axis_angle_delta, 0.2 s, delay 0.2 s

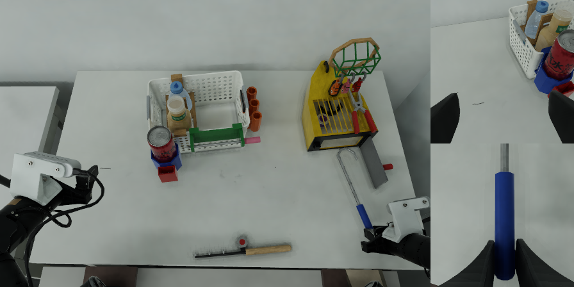R 161 -333 64, 40 19 -90, 22 -97 -11, 15. L 237 310 267, 80 -16 -58, -20 -98 0, 76. Camera 3 14 854, 44 3 -90, 2 -100 -3

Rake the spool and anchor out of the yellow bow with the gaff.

right position: 0.0 0.5 0.0; rotation: 1.00 0.09 0.01 1.5; gripper: 0.0
left position: 0.0 0.0 0.0; gripper: 7.6
